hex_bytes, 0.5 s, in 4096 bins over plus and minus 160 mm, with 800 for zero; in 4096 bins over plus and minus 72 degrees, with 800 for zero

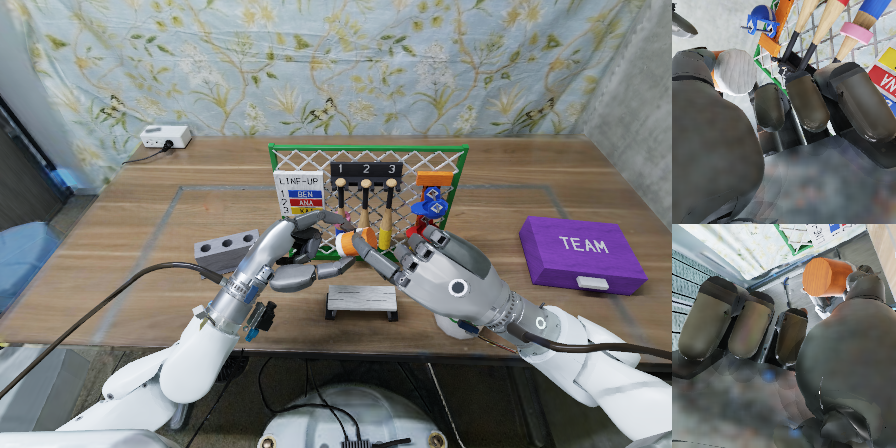R 45 372 301, -51 26 82, 46 89 0, 53, tips -59 -129 237, -58 -196 238, -22 -139 139, -2 -145 134, 13 -153 126. L 9 394 327, 97 21 10, -3 -34 94, 33, tips -53 149 218, -55 196 219, -21 151 135, -3 156 125, 14 163 110. Camera 630, -2 73 69, 100 2 0

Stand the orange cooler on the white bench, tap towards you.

BEE99C4D770681B8E767D80080080080080080080080080080080080080080080093F7D38A6937999AD7FFF800800800800800800800800800800800800800800800
